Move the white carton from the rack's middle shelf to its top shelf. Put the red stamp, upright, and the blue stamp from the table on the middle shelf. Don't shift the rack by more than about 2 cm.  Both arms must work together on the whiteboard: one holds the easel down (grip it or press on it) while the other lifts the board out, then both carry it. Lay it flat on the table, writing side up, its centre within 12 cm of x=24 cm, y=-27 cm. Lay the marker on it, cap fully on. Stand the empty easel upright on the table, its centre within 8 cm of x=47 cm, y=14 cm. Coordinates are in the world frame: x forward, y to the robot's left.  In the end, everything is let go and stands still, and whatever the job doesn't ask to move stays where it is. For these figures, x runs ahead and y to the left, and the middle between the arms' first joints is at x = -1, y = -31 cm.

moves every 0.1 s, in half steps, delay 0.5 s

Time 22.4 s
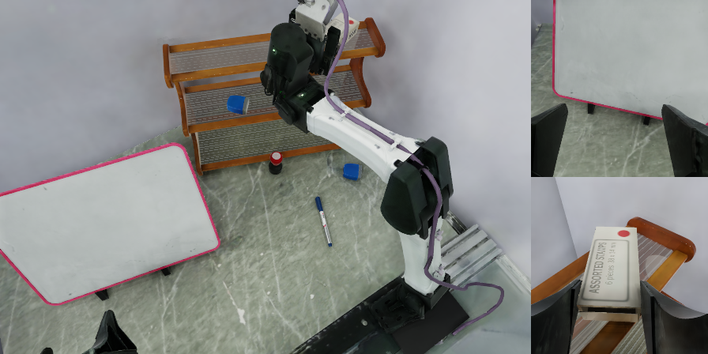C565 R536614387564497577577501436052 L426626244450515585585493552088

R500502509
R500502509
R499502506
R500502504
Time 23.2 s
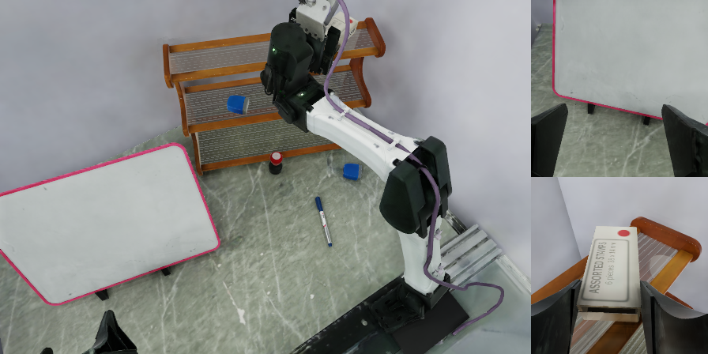C565 R535614388564497577577503436052 L426626244450515585585493552088

R500502500498500499525
R500502500498500499522
hold
R502494497
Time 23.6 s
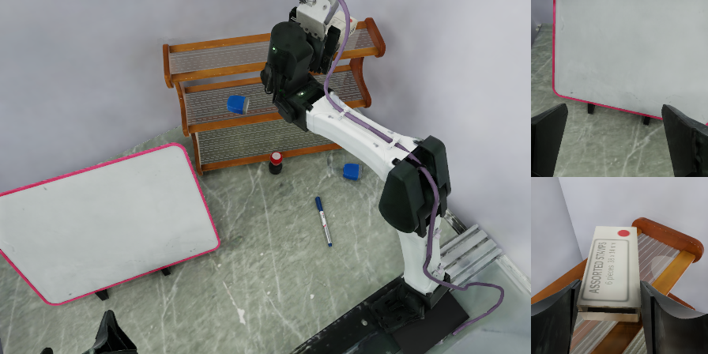C565 R535614389564497577577503436052 L426626244450515585585493552088

R502492497
R502492497
R493480487
R486470481504500500500
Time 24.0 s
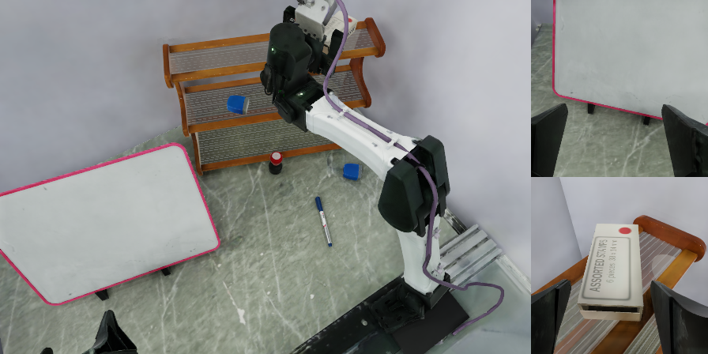C565 R535616389563497577577502437076 L426626244450515585585493552088

R470460456
R462456433
R465464398
R483472376499502502500
R507494369497494501500
R522498375499488506500
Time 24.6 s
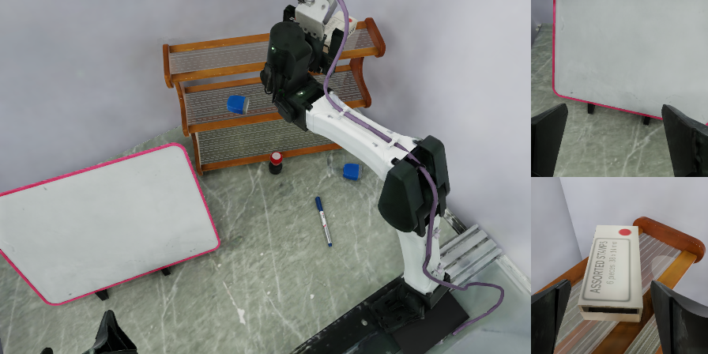C565 R535614389563496577577502437076 L426626244450515585585493552088

R515528391501466507500
R500562410498446508500
R479602431495426504500
R461626446490414501500
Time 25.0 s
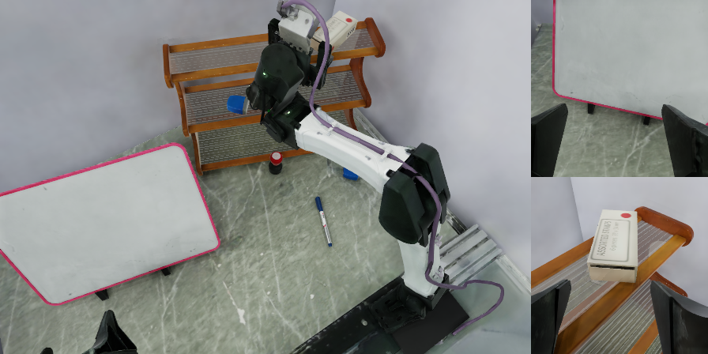C565 R527615375560496580580498440076 L426626244450515585585493552088

R449634451489406503500
R442630449491402504500
R442618447492400509500
R441604446495400513500
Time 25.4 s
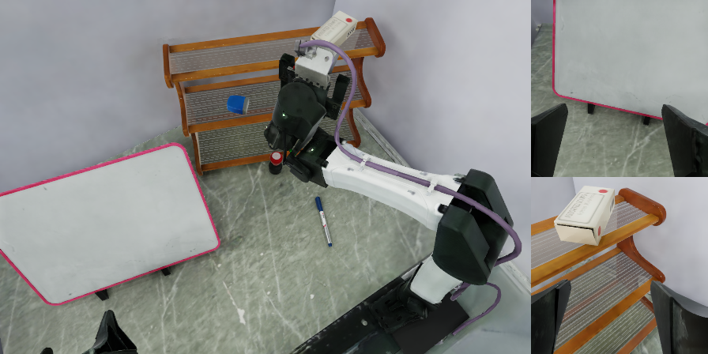C565 R532621360544498590590498456076 L426626244450515585585493552088

R444594448498402515500
R440588443500400516500
R437578440500402516500
R437578440501404514500
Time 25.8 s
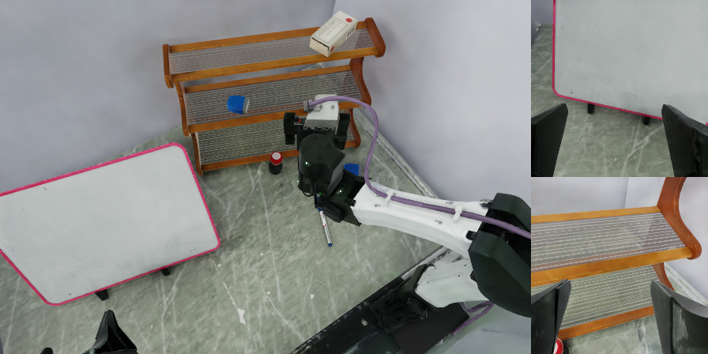C565 R527646352502509600599490499076 L426626244450515585585493552088

R444554444505418512500
R452530450509432512500
R461492462516452512500
R473470475519470511500
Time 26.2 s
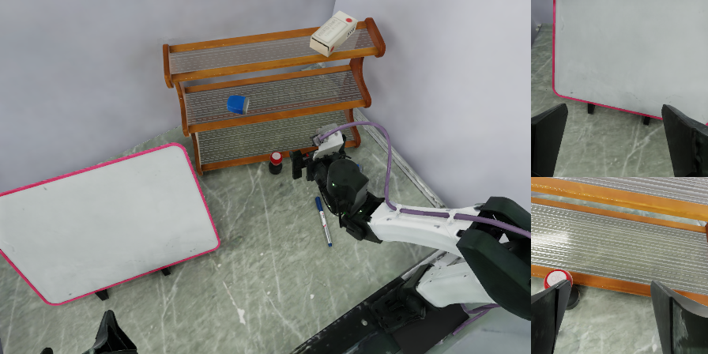C565 R524667345461518590591495541076 L426626244450515585585493552088

R484468484518484508500
R494474490515492506500
R500482491512496502500
R502486492511496501500
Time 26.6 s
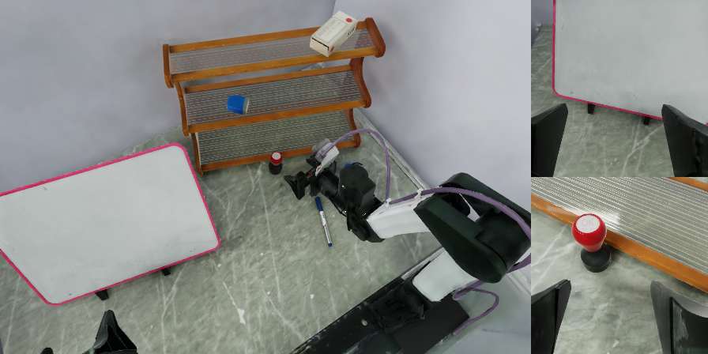C565 R518679340434522572574503568076 L426626244450515585585493552088

R503490495509498500500
R501488498506498501500
R502490501
R502494501
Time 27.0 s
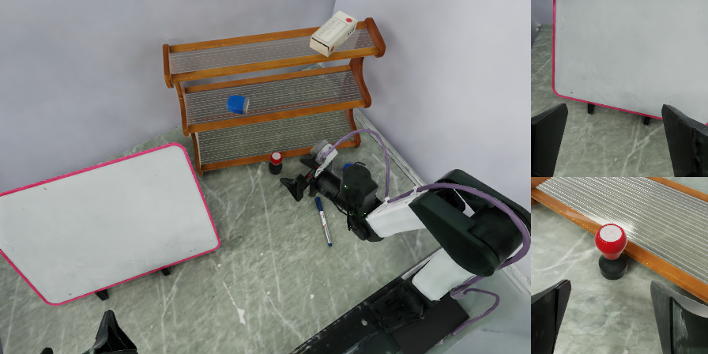C565 R516676338428517568569502572076 L426626244450515585585493552088

R502496501
hold
hold
hold
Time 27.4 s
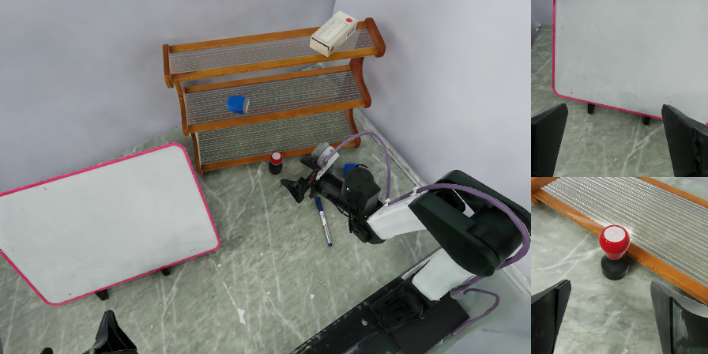C565 R516676337427514567568500573076 L426626244450515585585493552088

R489500512500502500494
R476506526502502501494
R458510543502502501495
R442516562
R438512562
R442508555
R454510541
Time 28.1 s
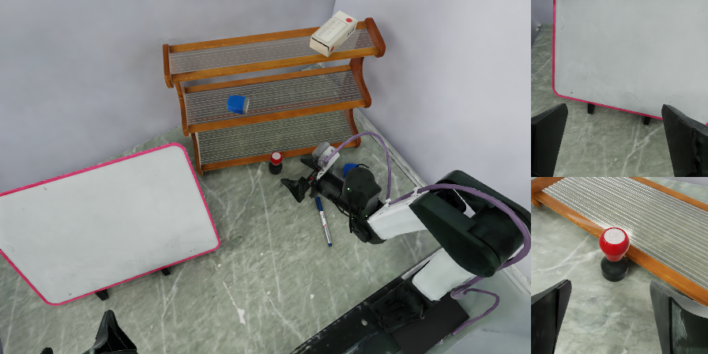C565 R516675338427514567568500573071 L426626244450515585585493552088

R463514534496504500500
R476520523494504499500
R483520514494504499500
R489520508495504497500
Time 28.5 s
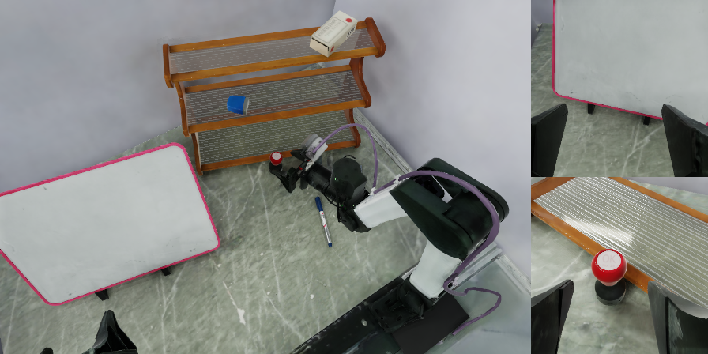C565 R508676346427511567567499574070 L426626244450515585585493552088

R490516506495504497500
R490516506495504497500
R490516506494504499500
R492514507
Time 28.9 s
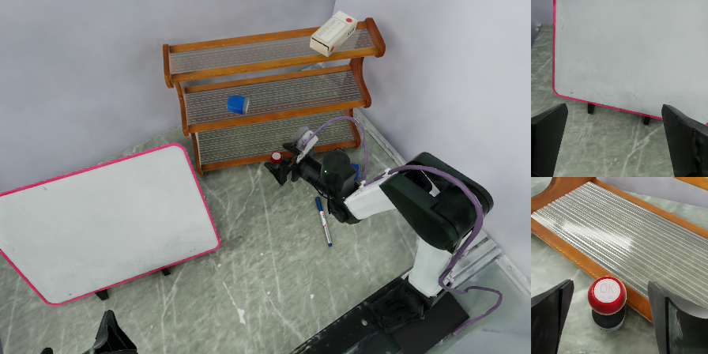C565 R505676350427511567568499574070 L426626244450515585585493552088

R495510504
R498506503
R499498502
R497496501
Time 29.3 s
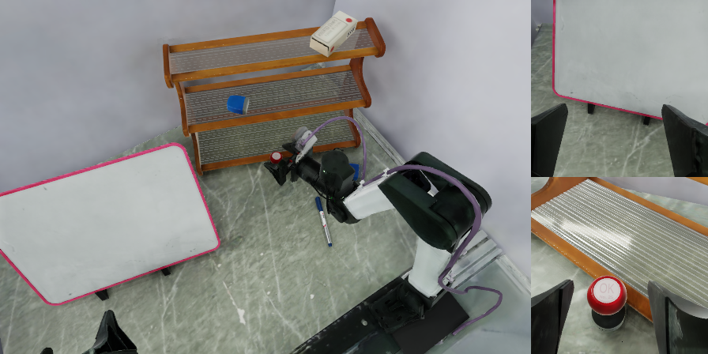C565 R504676350427512568568499573070 L426626244450515585585493552088

hold
hold
hold
R497498496500498500460
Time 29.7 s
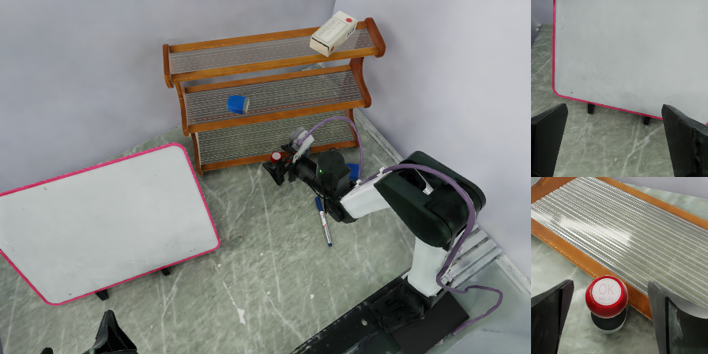C565 R504678351428513569569499572070 L426626244450515585585493552088

R496498495500498500460
R497476485500498500460
R499456477500500500484
R503408479500512500484
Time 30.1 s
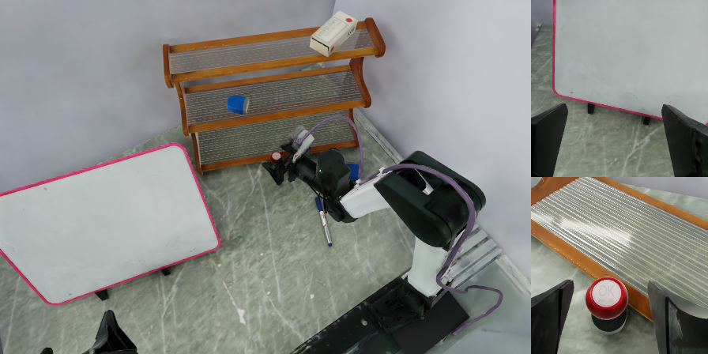C565 R504678351428513569569500572070 L426626244450515585585493552088

R508364486502524501484
R513334505502542501490
R517328528499556502490
R518346549494566499490
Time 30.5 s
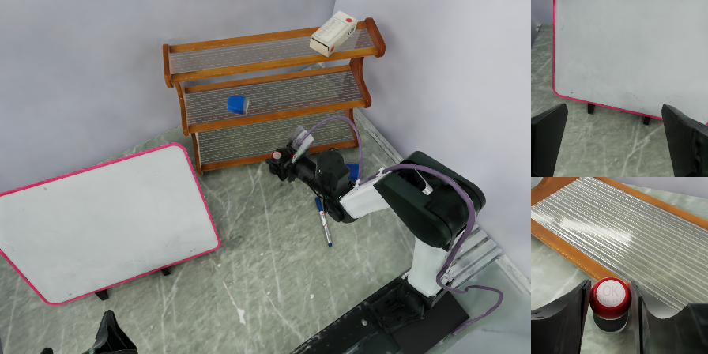C565 R503678350428515568569500572036 L426626244450515585585493552088

R526376556488570493490
R530430577485566489490
R529468592485562489490
R523512611485552489490
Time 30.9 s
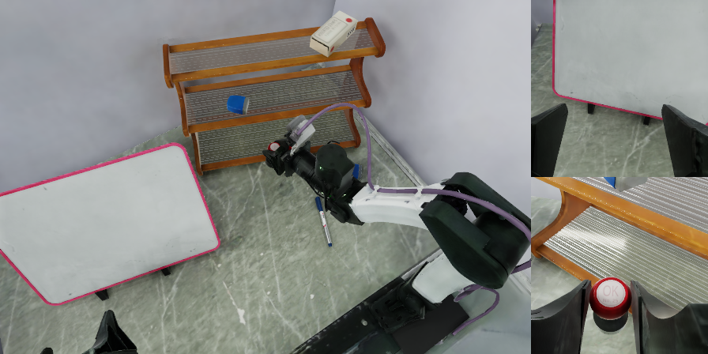C565 R501652349436508577577500564036 L426626244450515585585493552088

R513546620486546488490
R515552605488536489490
R519538589494530494490
R521524553498520499490
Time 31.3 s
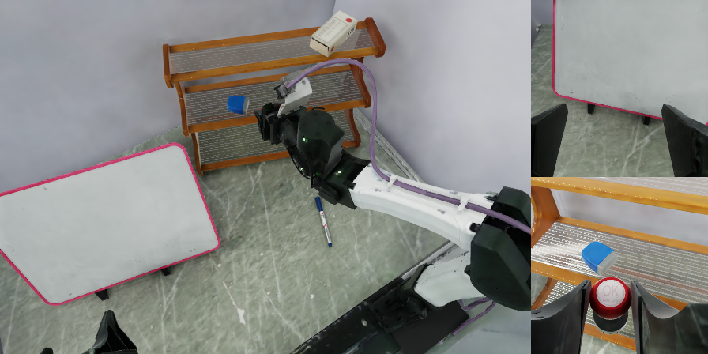C565 R499628359460506592592504540036 L426626244450515585585493552088

R518514529502512501490
R515504513502508501490
R515502511502506501490
R515500511502506501490
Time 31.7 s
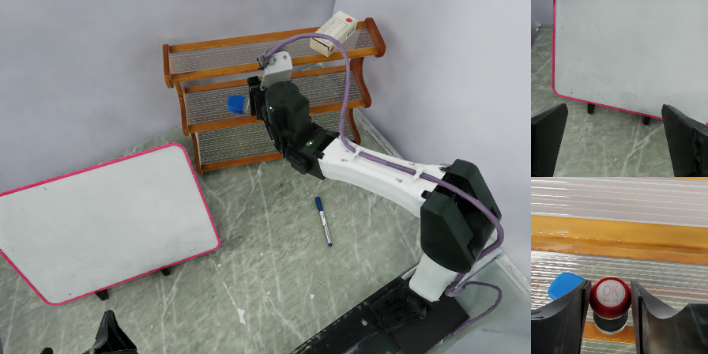C565 R497637375478514596597500522036 L426626244450515585585493552088

R513500510
R513500510
R513500510
R511502509
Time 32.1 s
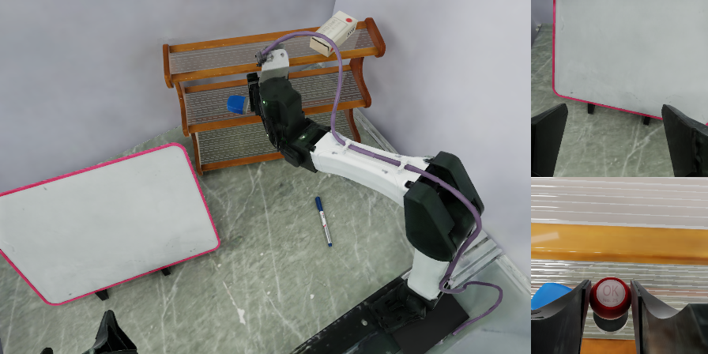C565 R498639378481515597598500519036 L426626244450515585585493552088

R509500508
R505500503
hold
hold
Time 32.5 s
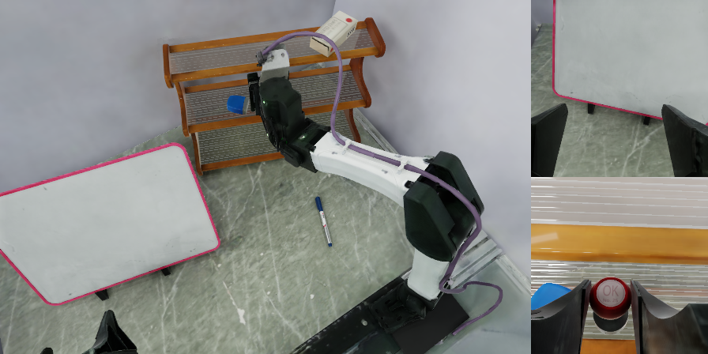C565 R499639378482514597598500518036 L426626244450515585585493552088

hold
R498500499500498500531 L500500500500500500460
R498502499500498500531 L500500500500500500460
R498502499500498500527 L500500500500500500467
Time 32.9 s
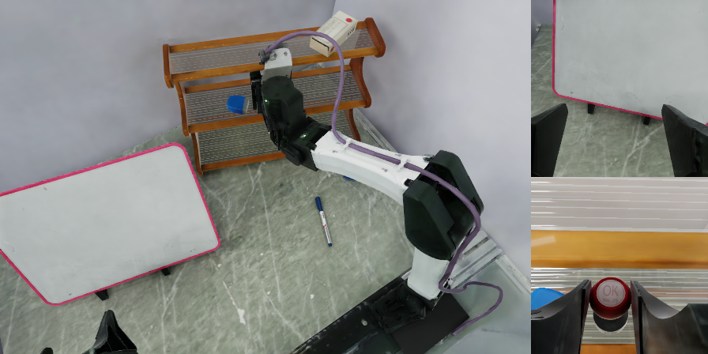C565 R500639379484514598599500516036 L426626244450515585585493552088

R499504497 L500500500500500500493
R499506497
R499506497
R499506497
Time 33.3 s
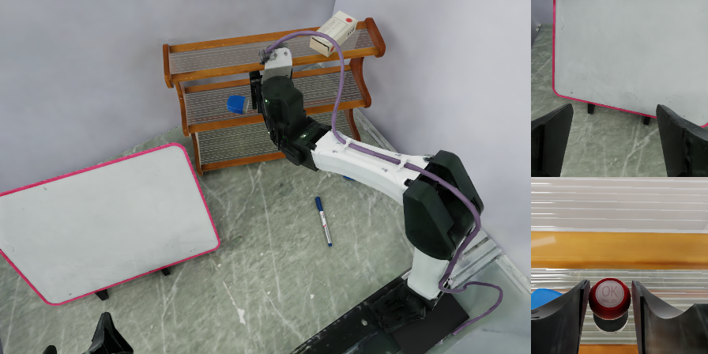C565 R500638379484513598599500516064 L426626244450515585585493552051

R499506497
R503498483 L493522501498504499500
R506488469498500499500 L484542500496508500500
R514482430 L469586503493516501500
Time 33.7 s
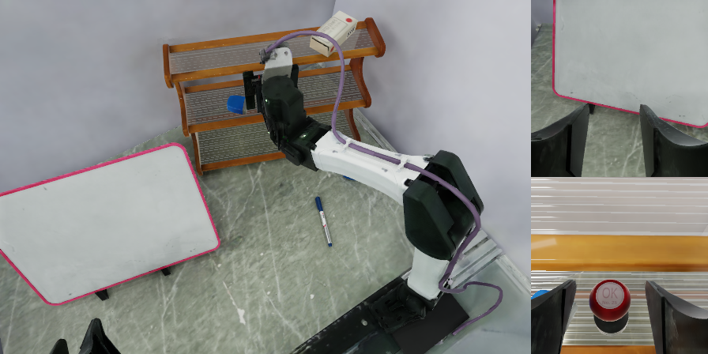C565 R500638379484513598599501516066 L426626244450515585585493552045

R521464397 L460616505490524501500
R530458368503502506500 L461634512492534502500
R536458362506506510500 L468632521493544505500
R571496386504516509500 L470626529496550507500
R604538409502524508500 L471618532499552511500
R628570432499530506500 L471598532505550516500
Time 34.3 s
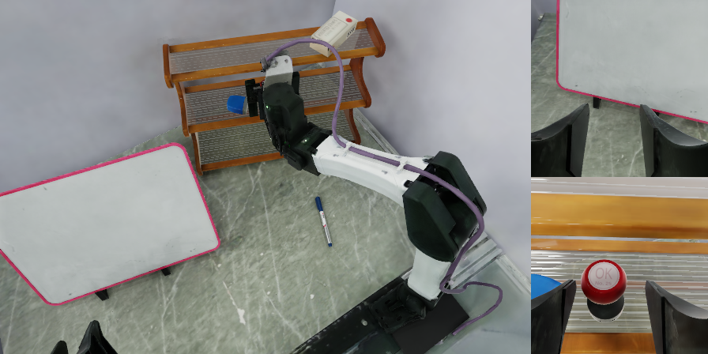C565 R502644373484518597598497517066 L419639242449521583584494554045

R636582441499532506500 L469578531509548521500
R634574449501534510500 L472538530513542526500
R637568453505534512500 L474508529517534530500
R637568455505536512500 L484476525517526530500
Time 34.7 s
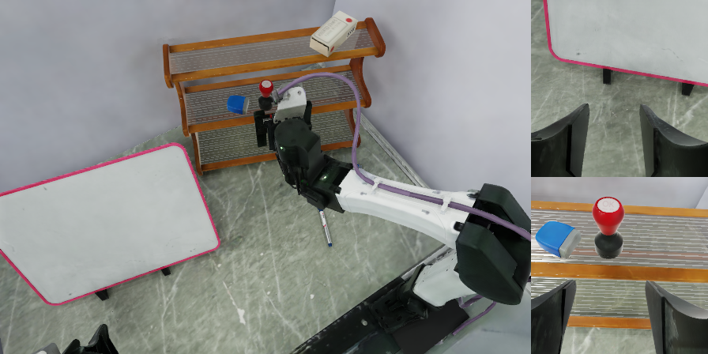C565 R509644352483518597598498517066 L410667241461535585589492544045

R636572454505534512500 L490466522516518525500
R629568458505534512500 L497468514513512518500
R621564460508532511500 L499474511509510512500
R592542471509526512500 L501480507507508508500
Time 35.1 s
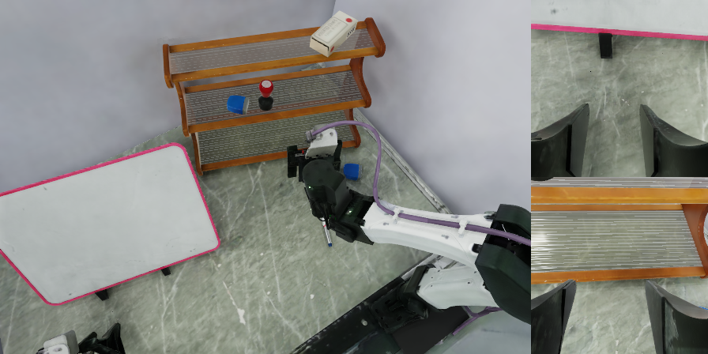C565 R531662341496523597600495505066 L406686243476541588595491531045

R567526483509522512500 L502486505506508506500
R534504496510516510500 L500486504506506506500
R516490504510512510500 L498488503504504505500
R508486507508508507500 L501494503
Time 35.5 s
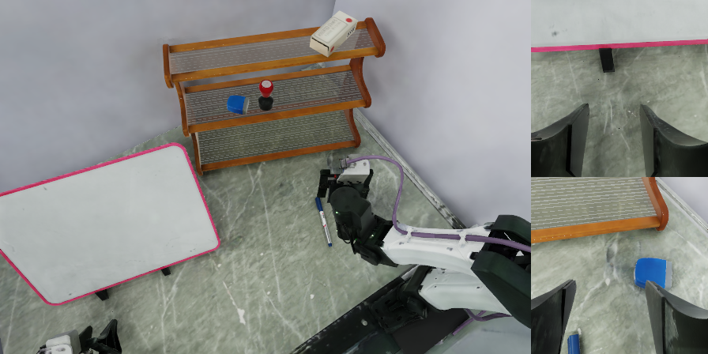C565 R552678332510526596599494491066 L405683245477534591597497525045

R509490505505508503500
R511494501503506502500
R509496500502506501500
R509498500
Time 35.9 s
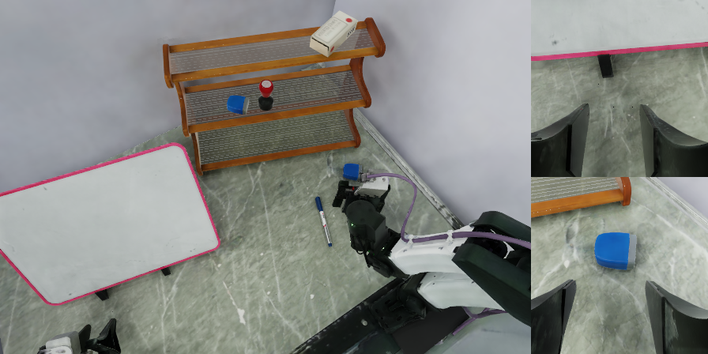C565 R560682329515525596599498485066 L405682245479532593597499522045

R507500499
R504500500
hold
hold
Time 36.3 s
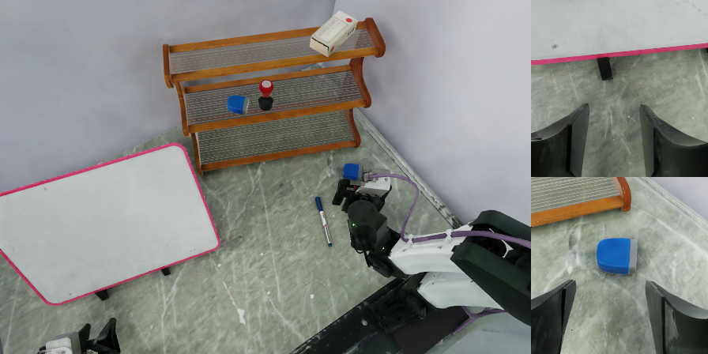C565 R560681330516523596599500484066 L405681246480531593598499522045

hold
hold
R502508513501502498513 L491512516493492496495
R507516525503504499514 L482524531487486495495
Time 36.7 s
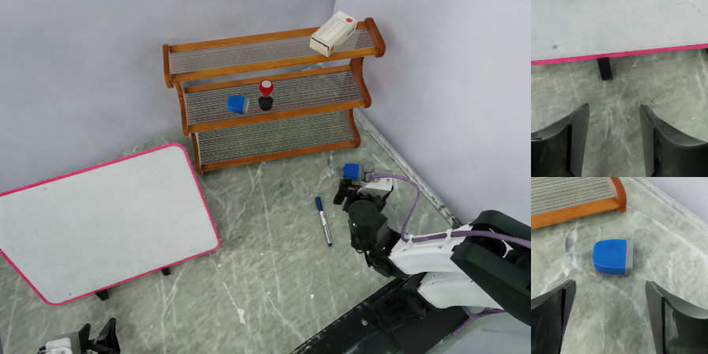C565 R561681330517523596598501482066 L405681246480531593598499522045

R506522538503504499510 L470540554479476493500
R500516546 L458552566474470490500
R486502554509494505500 L453548559477468492500
R478494556512490507500 L453540547484470496500
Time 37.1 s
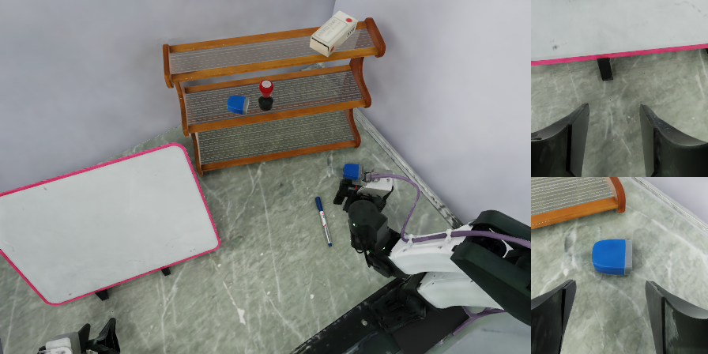C565 R561681330518523596598500482069 L405681246479531593598500522043

R477498554510488506500 L460534530490476497500
R478500552509488505500 L469530526495484497500
R477498549509488505500 L478516520499488497500
R478496547509488505500 L483504514500492500500
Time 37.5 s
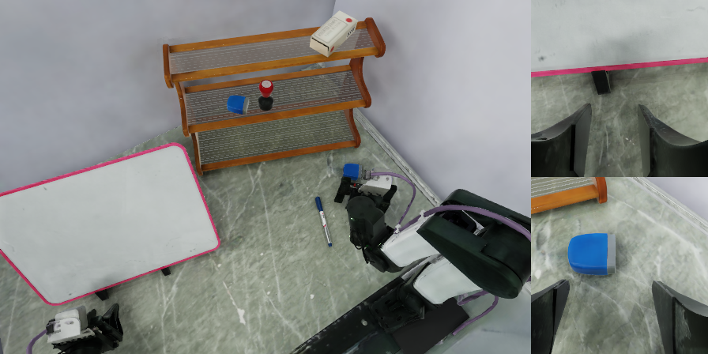C565 R566688333525525594597497475079 L403687256476541588596500527040

R478498540508488502500 L491500509500494500500
R480498535506488501500 L494502506
R478494527506488501500 L494502506
R479494521504490500500 L495504504
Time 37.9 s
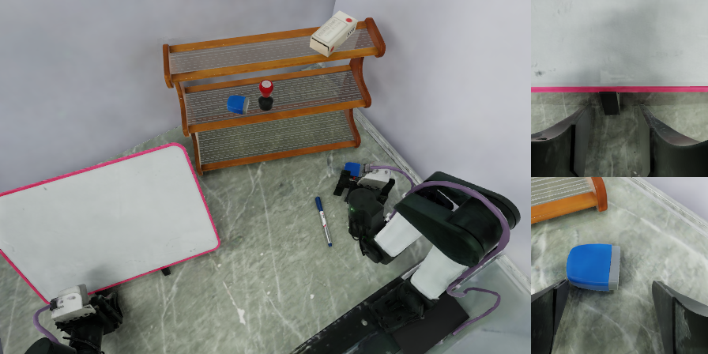C565 R567690339525524594597498475079 L399692260470546584594500534040

R480494516504490500500 L496504503
R481494514504490500500 L500506500
R481494514504490500500 L500506500
R482494513503490499500
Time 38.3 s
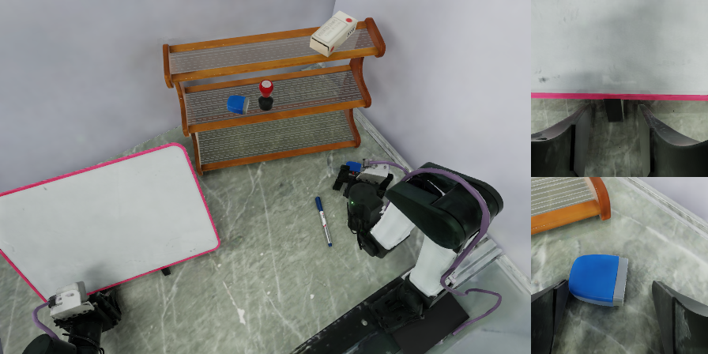C565 R567691343524523594597500475079 L398691261469545584594501535040

R484494512503492499500
R489494508
R494496503
hold
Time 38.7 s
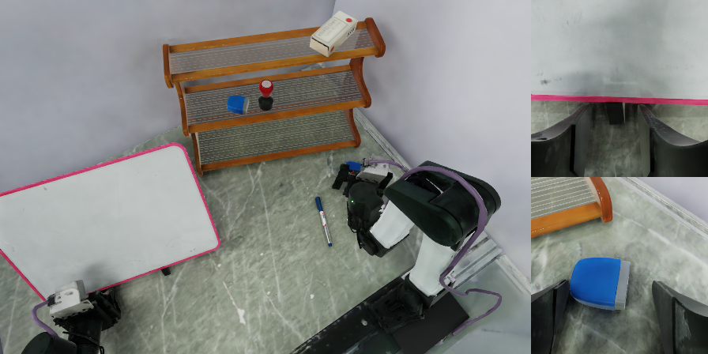C565 R566691344523523595597500476079 L398691261468546583593500536040

hold
hold
R502504505500502500460 L500500500500500500460
R503506511500500500460 L500500500500500500460
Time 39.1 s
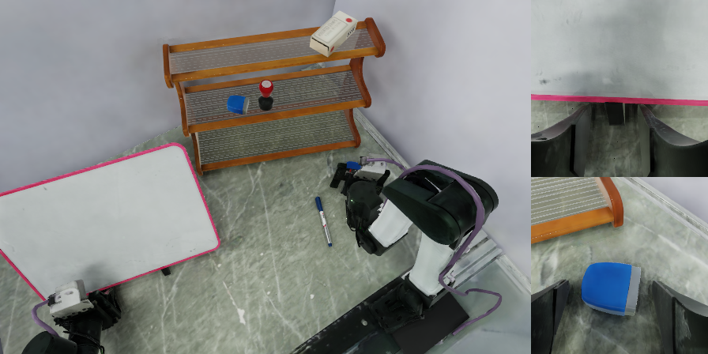C565 R564690345519521596598500480079 L397692261468546583593500536040

R503504511500500500461 L501500498500500500474
R503502506500500500477 L498500499500500500485
R500480500498500499477 L498500499500500500485
R497460501498500499477 L498500499502500501485
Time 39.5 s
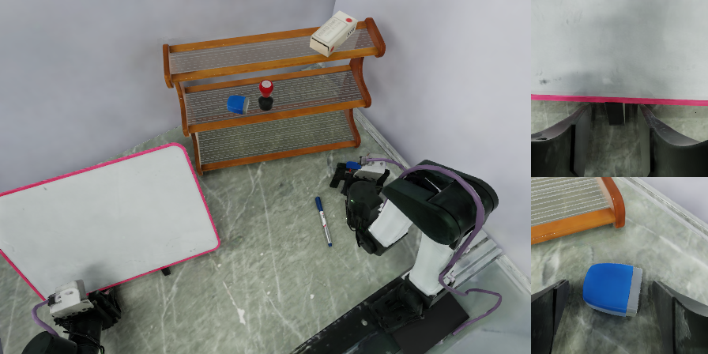C565 R564690345519521596598500480068 L397692261468546583593500536026

R474416510498492499490
R449382522500486500490
R424366529497478498490
R411376528491474492490
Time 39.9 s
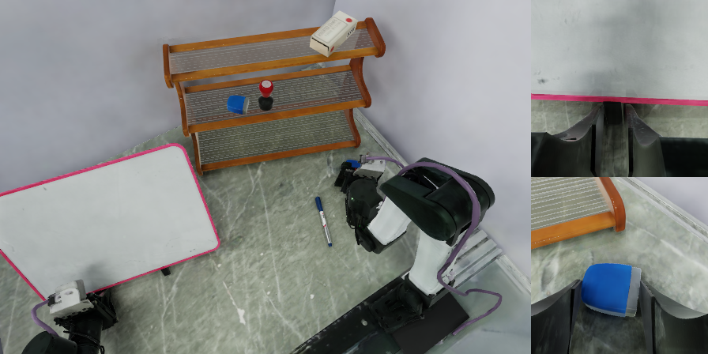C565 R564690347519521596598501480052 L398692262468546583593499536016

R408400522481470485490
R409414520478470483490
R412432531478470483490
R413442545481472485490
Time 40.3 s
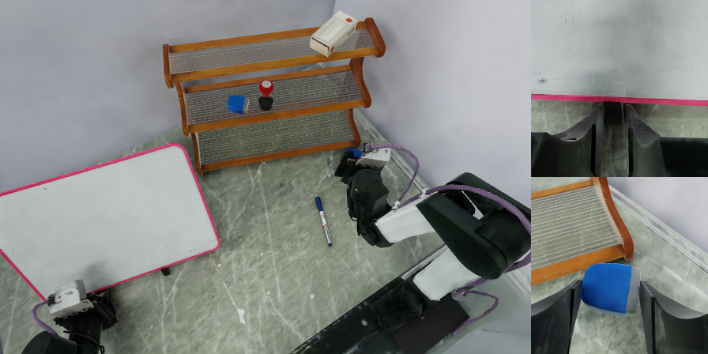C565 R559670352516513598598507483052 L398692262468545583593499536016

R420474565485474487490
R422510578485476487490
R430538584486478488490
R435536587489480491490
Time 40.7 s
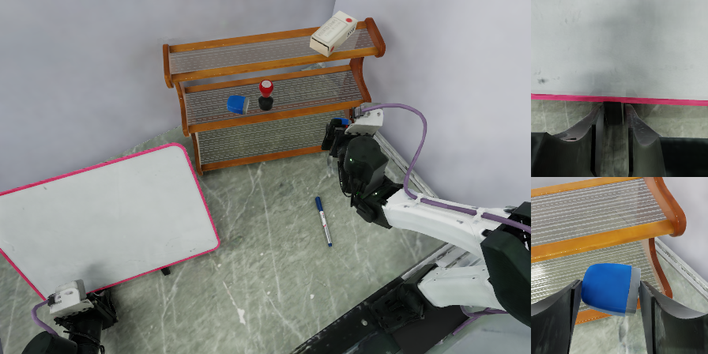C565 R544649359502514599600506497052 L398692262468545583593499536016

R454522573496484495490
R466510557498488499490
R480508532500492500490
R487508523
